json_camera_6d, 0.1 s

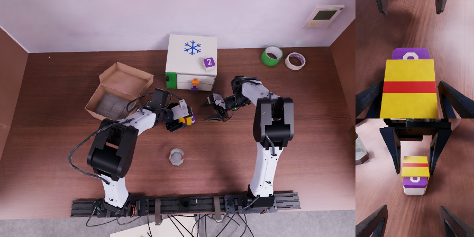R 122 -26 906, -86 34 37, -21 -91 35, 64. L 27 3 923, 69 12 71, 20 91 -35, 63. Camera 894, 0 -36 -93
{"right": {"position": [0.122, -0.026, 0.906], "rotation": [-0.458, -0.221, -0.861, -0.212, -0.914, 0.347], "gripper": 0.064}, "left": {"position": [0.027, 0.003, 0.923], "rotation": [0.694, -0.389, -0.606, 0.203, 0.913, -0.353], "gripper": 0.063}}

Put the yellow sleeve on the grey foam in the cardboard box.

{"right": {"position": [0.114, -0.022, 0.909], "rotation": [-0.461, -0.230, -0.857, -0.208, -0.911, 0.357], "gripper": 0.064}, "left": {"position": [0.027, 0.003, 0.923], "rotation": [0.694, -0.391, -0.605, 0.205, 0.913, -0.354], "gripper": 0.064}}
